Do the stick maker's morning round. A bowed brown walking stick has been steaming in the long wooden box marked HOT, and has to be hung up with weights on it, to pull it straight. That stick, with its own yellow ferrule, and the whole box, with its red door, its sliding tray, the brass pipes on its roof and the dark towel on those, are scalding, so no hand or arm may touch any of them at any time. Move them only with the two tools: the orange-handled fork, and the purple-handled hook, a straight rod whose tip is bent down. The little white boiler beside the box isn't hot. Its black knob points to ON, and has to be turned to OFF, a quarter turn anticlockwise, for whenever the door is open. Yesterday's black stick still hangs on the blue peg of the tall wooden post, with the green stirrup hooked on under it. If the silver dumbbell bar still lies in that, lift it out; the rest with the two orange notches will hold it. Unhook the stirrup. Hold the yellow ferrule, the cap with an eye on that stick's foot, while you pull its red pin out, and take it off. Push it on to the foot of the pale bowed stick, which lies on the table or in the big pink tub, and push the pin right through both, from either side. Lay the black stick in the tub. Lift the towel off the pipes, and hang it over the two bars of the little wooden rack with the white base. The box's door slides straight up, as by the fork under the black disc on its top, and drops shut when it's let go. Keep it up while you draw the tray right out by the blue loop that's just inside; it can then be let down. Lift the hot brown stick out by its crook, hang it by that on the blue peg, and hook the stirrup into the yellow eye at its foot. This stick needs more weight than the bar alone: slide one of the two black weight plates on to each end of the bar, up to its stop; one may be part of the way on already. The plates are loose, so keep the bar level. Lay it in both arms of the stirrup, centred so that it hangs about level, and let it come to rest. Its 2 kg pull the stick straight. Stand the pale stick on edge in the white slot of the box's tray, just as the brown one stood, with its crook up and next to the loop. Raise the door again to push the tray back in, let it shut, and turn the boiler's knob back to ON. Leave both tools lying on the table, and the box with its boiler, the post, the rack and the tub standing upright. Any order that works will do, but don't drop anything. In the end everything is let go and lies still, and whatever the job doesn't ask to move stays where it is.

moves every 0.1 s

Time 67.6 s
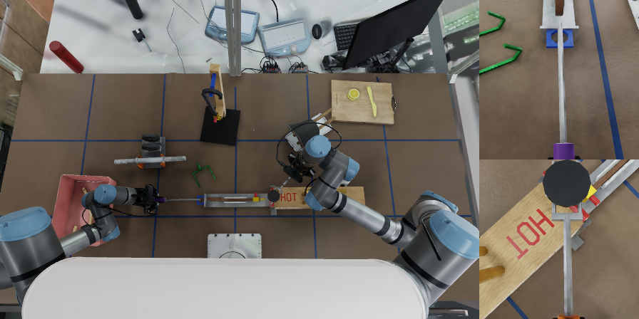C576 R564813313494600493427500568020 L406850285550587500501499400021

R501532500 L510492483
R501521501 L515496474500500499490
R506512506 L521499461
R510507511 L526501452500500497490
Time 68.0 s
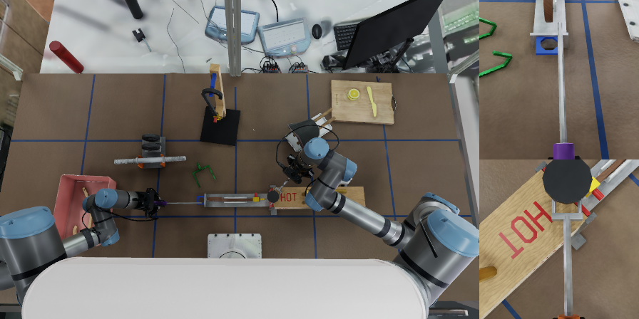C576 R565819313494600493427500568020 L409848279550587500500499400021

R519504521 L525503454
R527501531 L522505460
R528500531 L516513472
R526499529 L511519482
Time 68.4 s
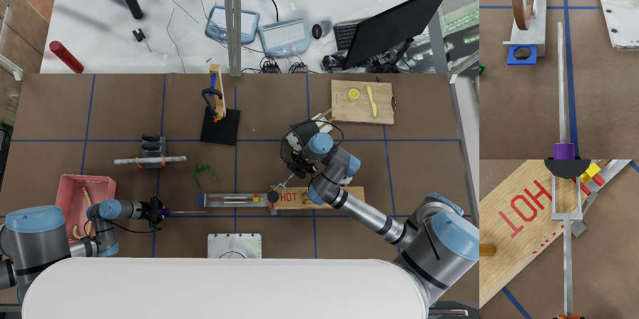C576 R570820319494600493427501568020 L414850269552586500500499400021

R518499521 L507530490
R512499513 L505539495
R506499508 L504537497
R503499504 L503533499
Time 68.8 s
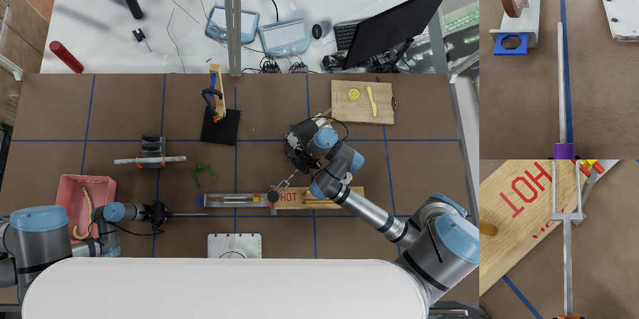C576 R574820322494600493427501568020 L414858267552586500500499400021

R501499502 L503523499
L502514500
L502507500500499499525
L502503500500499499525
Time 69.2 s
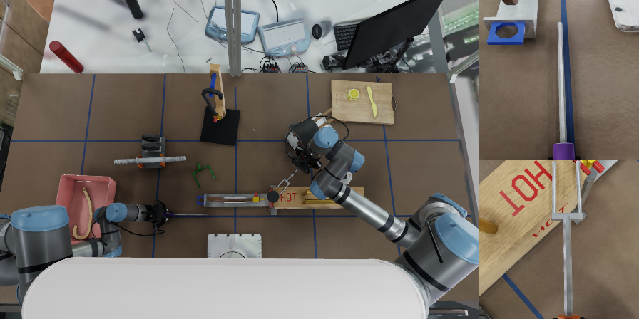C576 R574820323494600493427500568020 L414863267552585500500499400021

L502501500500499499525
L502500499500500500525
L502500499500500500523
L502500500500500500508
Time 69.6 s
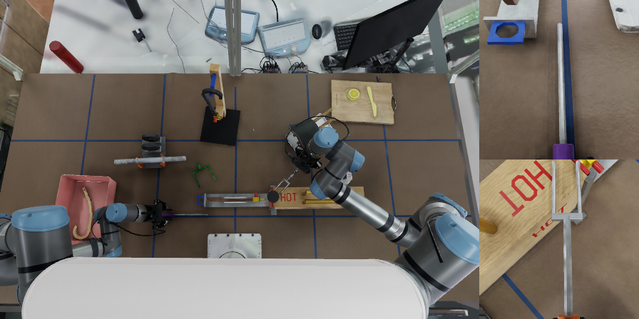C576 R574820323494600493427500568020 L415863267552585500501499400046

hold
hold
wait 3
R500503500
R500505500
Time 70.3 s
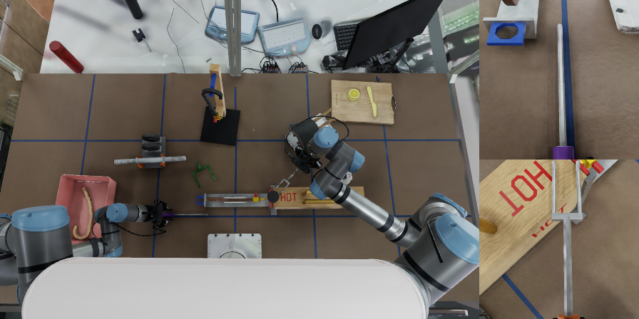C576 R574820323494600493427500568020 L415863267552585500501499400045

R500509500
R501513500
R501517499501500499490
R502518499
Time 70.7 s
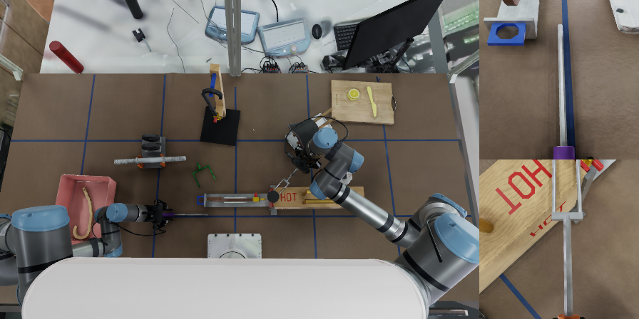C576 R574822323494600493427500568020 L415863267552585500501499400045

R502520499
R502520499501500498490
R501520500
R501520500502500498490
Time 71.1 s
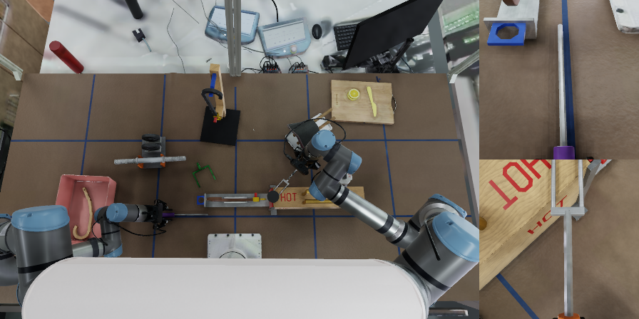C576 R574826323495600494427500568020 L415863267552585500501499400045

R501518500
R501515499
R501511499
R501507499
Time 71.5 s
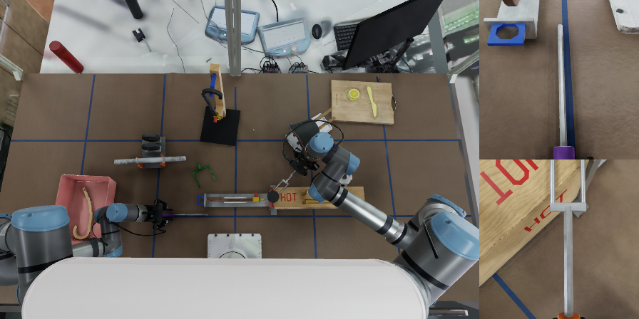C576 R574830324496600496427500568020 L415863267552585500501499400045

R501505499
R501503499
R501502499
R501502499
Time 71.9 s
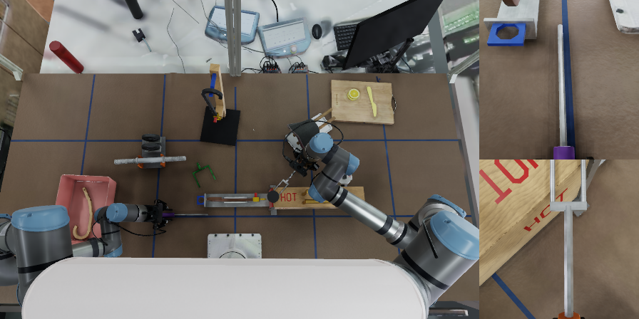C576 R574830323496600496427500568020 L415863267552585500501499400045

hold
hold
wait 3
L500494499
L500487499
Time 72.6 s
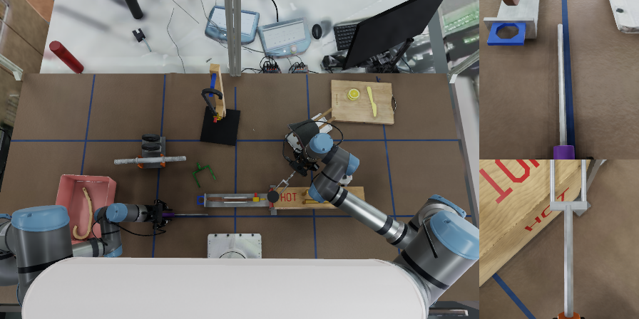C576 R574831323496600496427500568020 L415863267552585500501499400045

L500468499
L501450500
L504429507501498499500
L507414514501495498500
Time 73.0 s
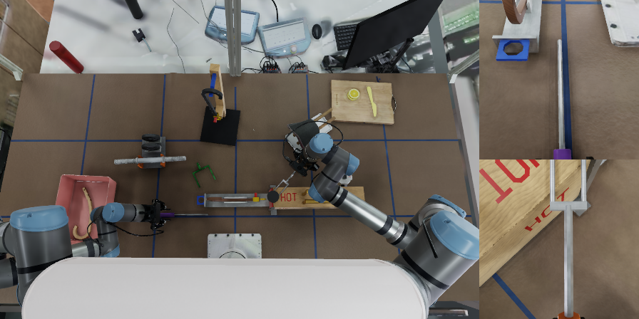C576 R574831323496600496427500568020 L415852268552585500501500400045

L517412533503487495500
L526414549504480492500
L534423567506474489500
L540431579507469487500
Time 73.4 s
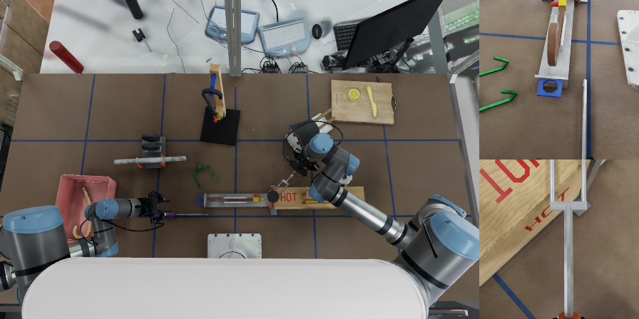C576 R574831323496600496427500568020 L420832278556582511516502401045

L545437588508466485500
L547441592508464485500
L548443594508463484500
L548444595509463484500
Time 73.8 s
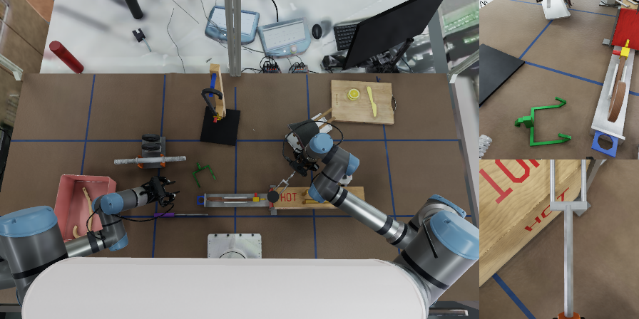C576 R574831323496600496427500568020 L431819299559574533544505410045

L548444595509463484500
L548444595509463484500
L547444595509463484500
L547444595509463484500
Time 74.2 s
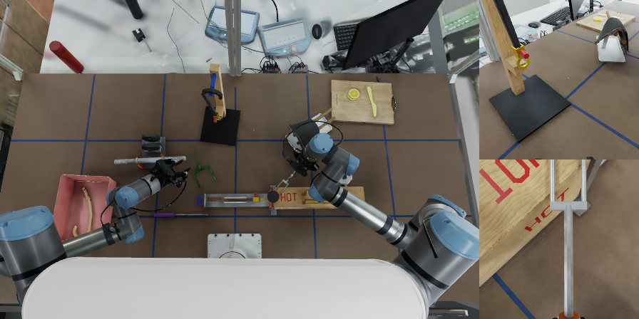C576 R574831323496600496427500568020 L443806322554563556570503429045

L546445595509463484500
L546445595508462484500
L546445594508463484500
L545445593508463485500
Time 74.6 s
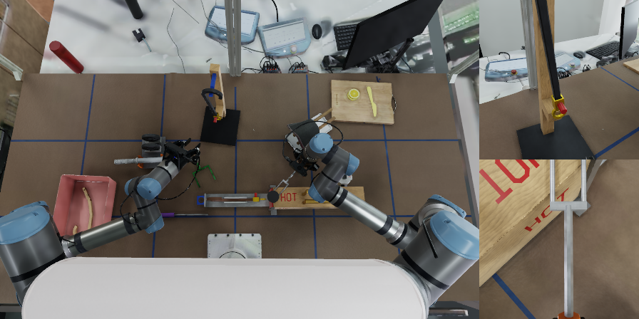C576 R574831323496600496427500568020 L455793345541552575589497454045

L541449584508466486500
L537454576507470488500
L529463559506476490500
L522471545505482492500
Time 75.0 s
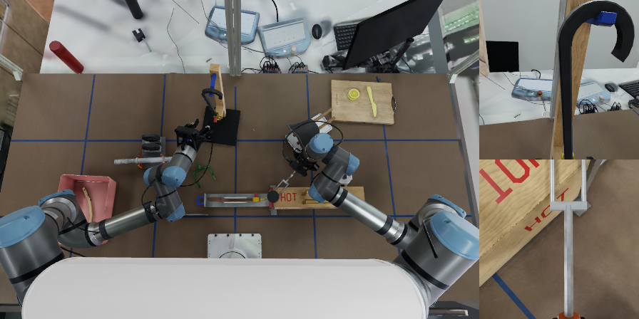C576 R574831323496600496427500568020 L464783363525545586597489478045

L514481529503488495500
L509488517502493497500
L505493509501496498500
L502495505
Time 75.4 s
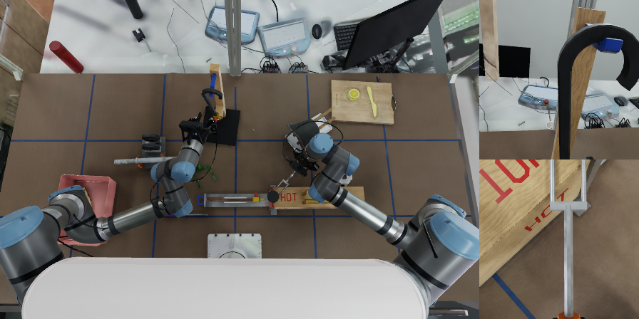C576 R574831323496600496427500568020 L466780368520542588598486485045

L501497503
L501497502
L500498501
hold
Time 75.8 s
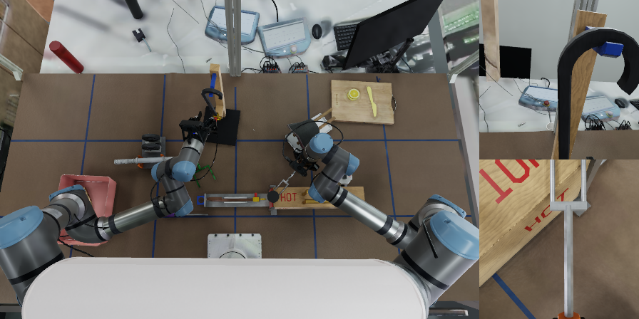C576 R574831323496600496427500568020 L467779369519542589598486485045

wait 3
L502503506
L504506512
L507512526500501500500
L510517537
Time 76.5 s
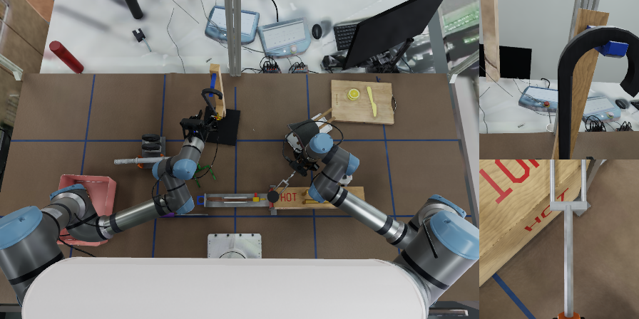C576 R574831323496600496427500568020 L467780372519542589598485485045

L510517537
L509516534
L506511523
L504507514
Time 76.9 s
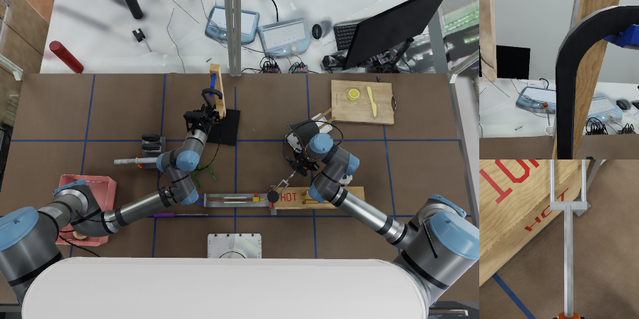C576 R574831323496600496427500568020 L469784380520542589598485485045

L502504508
L501502504
L501501502499501499460
L501501500499501499460
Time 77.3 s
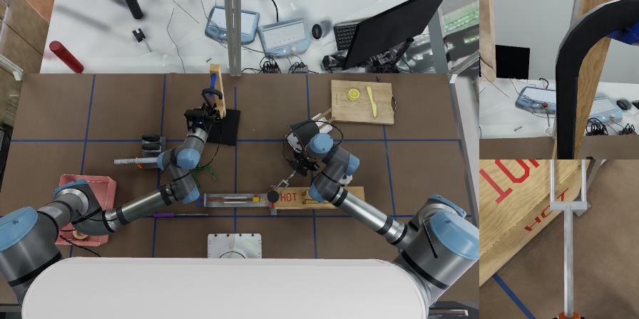C576 R574831323496600496427500568020 L470785381520542589598485485045

L501500500500501500460
L500500499
L500500499500500500463
L500500499500500500478
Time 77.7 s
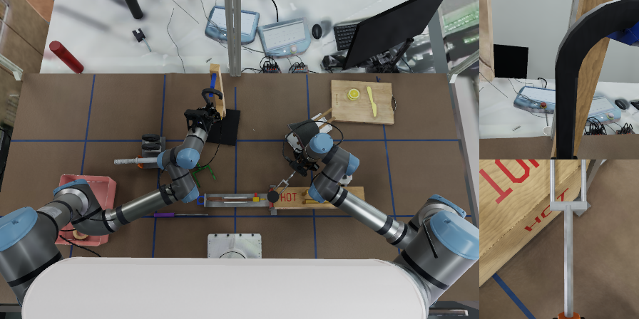C576 R574831323496600496427500568020 L470785381521542588598485484015

L499500499500500500486
L499500499500500500486
L499500499500500500486
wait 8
L501496501
L501491501
L500490500
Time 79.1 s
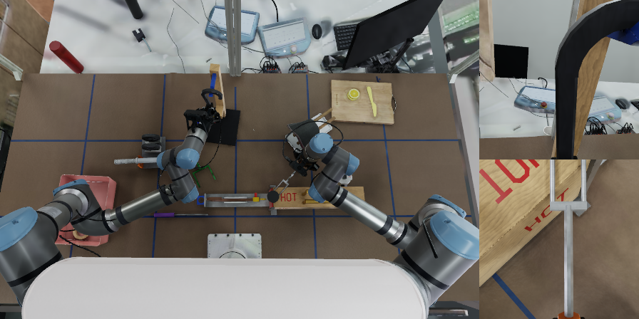C576 R574831323496600496427500568020 L470784381521542588598485484015

L500488499
L499490494
L499493489
R494499501 L497495475
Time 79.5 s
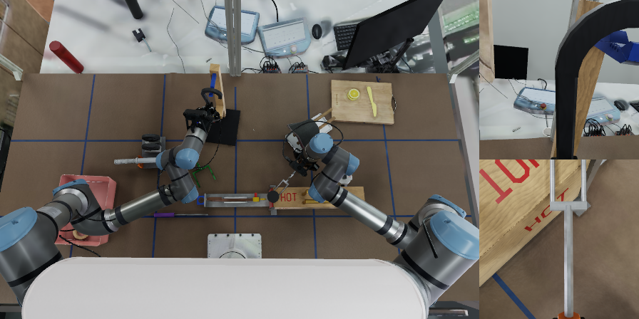C576 R574831323496600496427500568020 L470782380521542588598485484015

R487498502500498500490 L495499462
R468496505500496500490 L493499450
R451495507499493500490 L491500442
R429494509499490500490 L480499443498501496490
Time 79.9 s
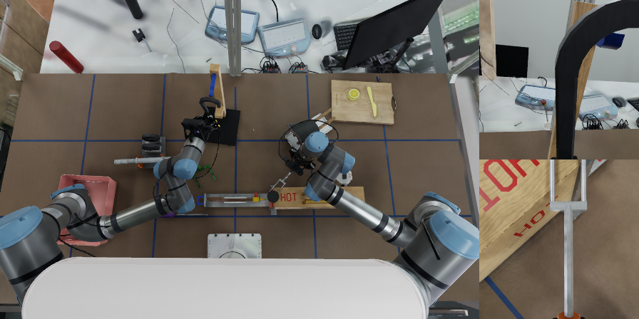C576 R568830325496600496425500566020 L468781369521542588598485484015

R412492511499487501490 L469498445497502492490
R399490513499485501490 L448497451495504484490
R391489514499484501490 L431495456493505478490
R387488514499484501490 L417494459491507472490
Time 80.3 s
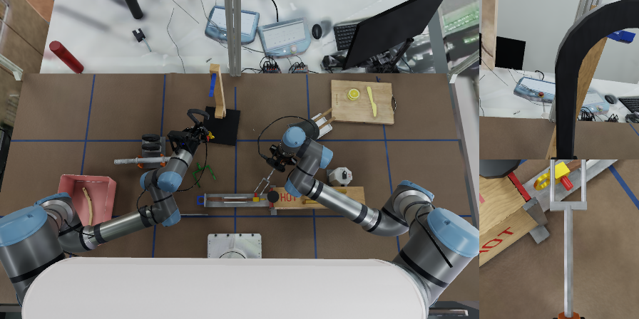C576 R545828328496600495418500557020 L457782357528543586595474482015

R385488515499484501490 L408492462489508469490
R384487515499484501490 L402491463489508467490
R384487515499484501490 L400491462488509466490
R384492514499483501490 L399490462488509466490
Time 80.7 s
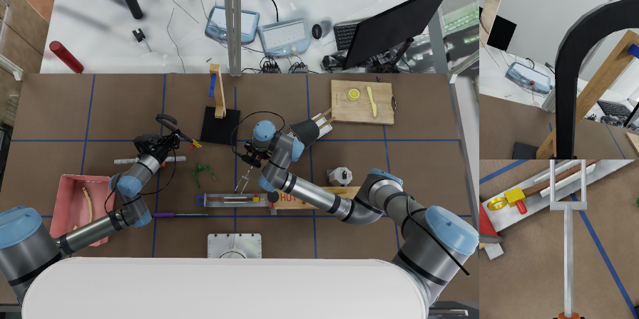C576 R518825333496600493411499545020 L434780349545541580583447480015

R384497514499482501490 L399490462488509466490
R394516512499481501490 L407493466489508470490
R404534511499479501490 L416494469491507473490
R423551508499480501490 L434495476493506479490
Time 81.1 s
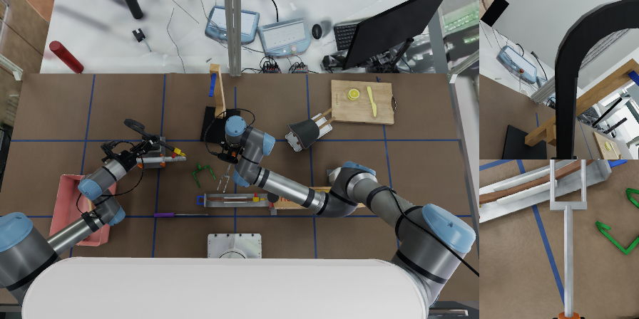C576 R493828337496600492405499531020 L412778341560534573565426481015

R440563505499481501490 L450496481495504484490
R457560501499484501490 L467498488496503490490
R470554497499488501490 L480499493498502494490
R480543493499492501490 L489500496499501497490
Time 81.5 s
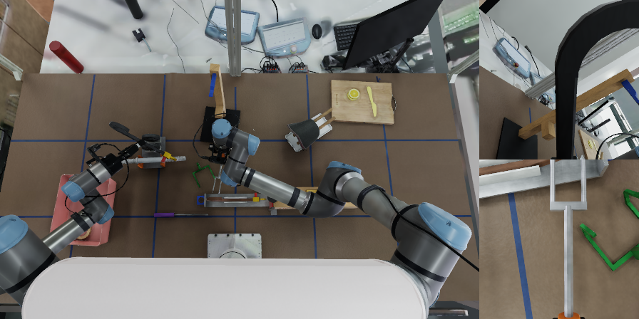C576 R481842338497600491402498518020 L403777338565530570556419482015

R487534490499495501490 L494500498
R492522490500497500490 L496500499
R495514492 L497500500
R497507495
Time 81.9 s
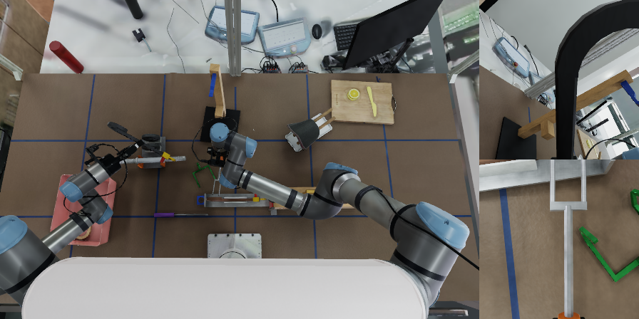C576 R479848336497599490401498515020 L402777337566529569555418482015

R498504496
R498502497
R498501498
R498501498
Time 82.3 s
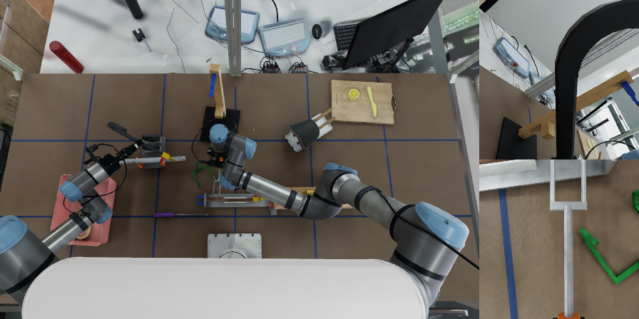C576 R479849336497600491401498514020 L401777337566529569555419482015

hold
hold
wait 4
R500500494
R499500488
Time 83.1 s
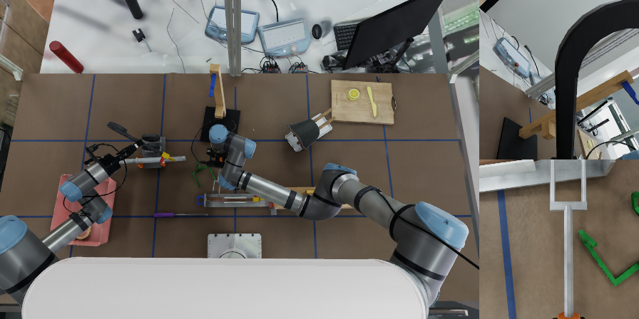C576 R478849335497599491401498514020 L401777337566530569555419482015

R498499474
R498501462
R499501461
R499500464
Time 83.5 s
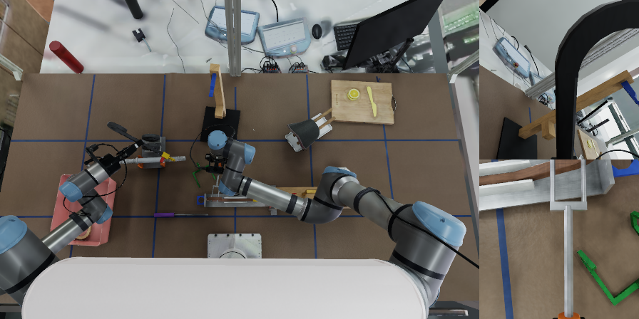C576 R477849328497599491401498514020 L401777337566530569555419482015

R500498473
R500496481
R501490489
R501485494
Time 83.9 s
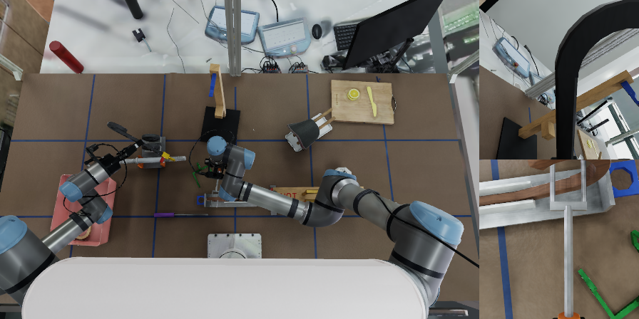C576 R476847323497599491401498514020 L402777337566530569555419482015

R504479498
R506475500500501500490
R511467504500502500490
R517460508500503500490
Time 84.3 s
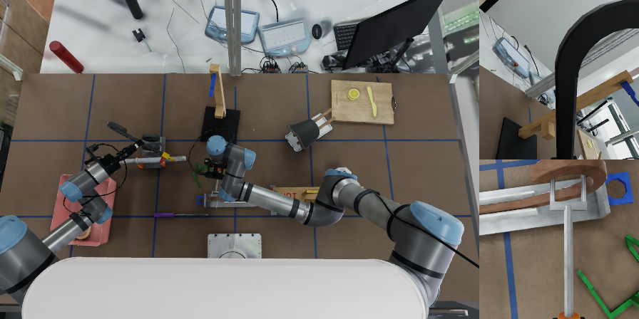C576 R477841322497599490401498515020 L402777337566530569555419482015

R515468507500503500490
R512477506
R508487504
R506493503
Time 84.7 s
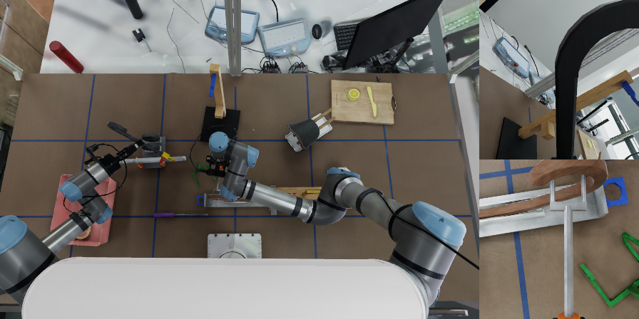C576 R479835323496599490401498516020 L402777337566529569555419482015

R504497502
R503499502
R502500502
hold
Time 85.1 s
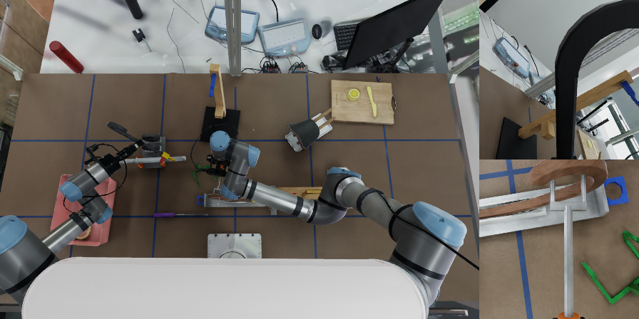C576 R480834323496599491401498517020 L402777337566529569555419482014

hold
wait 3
R505489502500501500490
R512476504500503500490
R521465507500505500490
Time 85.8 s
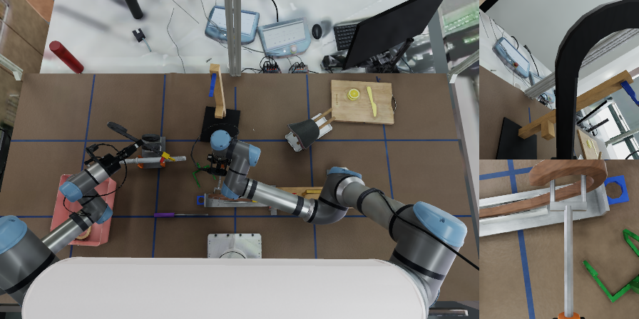C576 R482832324496599491402498518020 L402777337566529569555419482014

R528459510500507500490
R536459511500510500490
R541461513500512500490
R545463513500514500490
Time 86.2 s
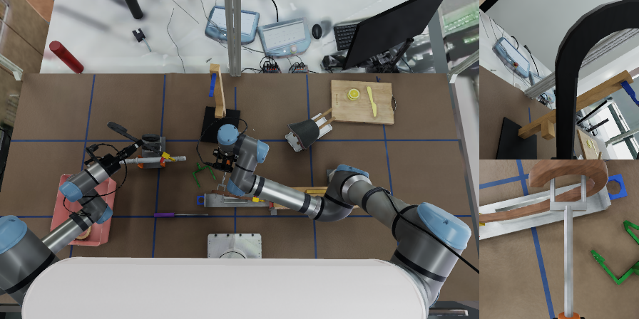C576 R489823327496599491403498525020 L402777337566529569555419482014

R548465514500514500490
R550466514500515500490
R551467514500515500490
R551468513500515500490
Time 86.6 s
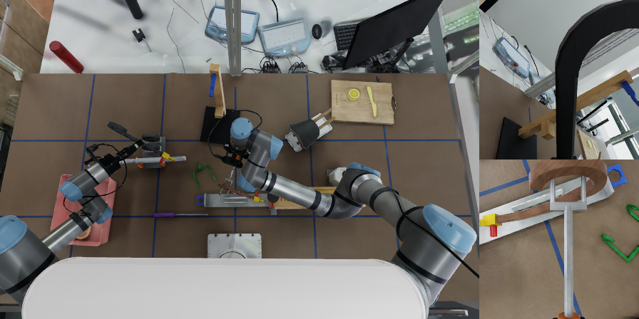C576 R501815330495599491407498537020 L402777337566529569555419482014

R551468511500515500490
R552470507500515500490
R552471503500516500490
R552472498500516500490
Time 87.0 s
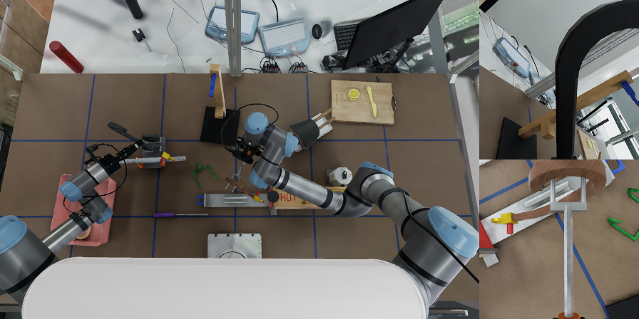C576 R514808332494599492412498548020 L402777337566529569555419482014

R552474495500516500490
R552474492500515500490
R552475490500515500490
R551474489500515500490
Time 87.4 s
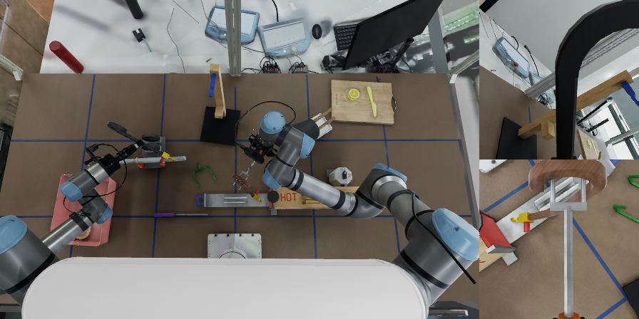C576 R526802331493600493419498559020 L402777337566529569555419482014

R550473488500516500490
R547470488500517500490
R544467487500519500490
R535465487500522500490
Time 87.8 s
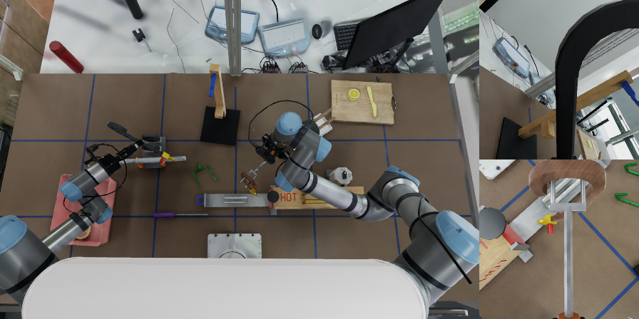C576 R536796328492600494427498568020 L402777337566529569555419482014

R527465488500525500490
R516468490500528500490
R508471491500530500490
R501474493500531500490
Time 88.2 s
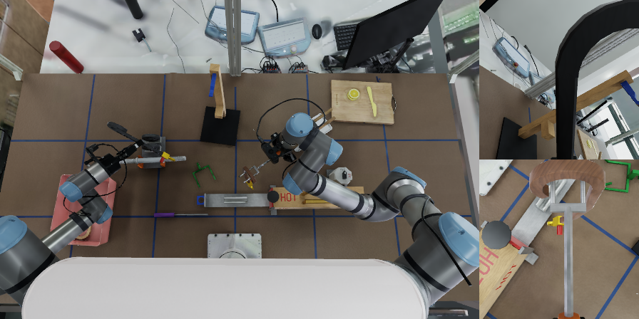C576 R542788326491600496443498582020 L402777337566529569555419482014

R497475494500532500490
R493475495501532500490
R491476495501533500490
R488476494501533500490
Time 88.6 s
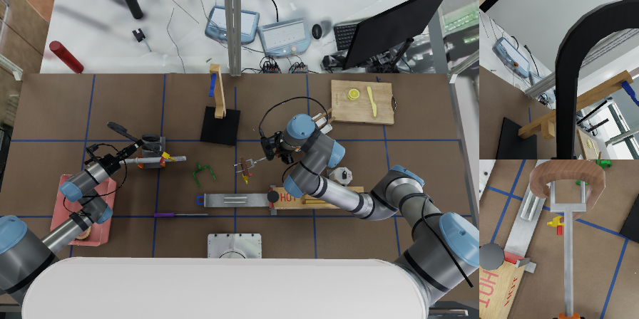C576 R541782324491600499470498596020 L402777337566529569555419482014

R485477493500533501490
R481478491500532501490
R478479490500532501490
R475479489500532500490
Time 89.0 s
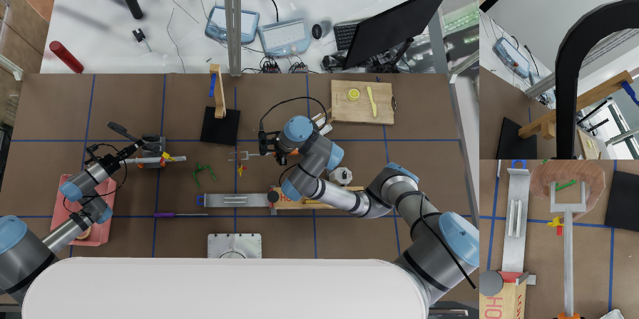C576 R537777323490600502498498600020 L402777337566529569555419482014

R473480489500532500490
R471480488500532500490
R469480488500533500490
R467480488500533500490
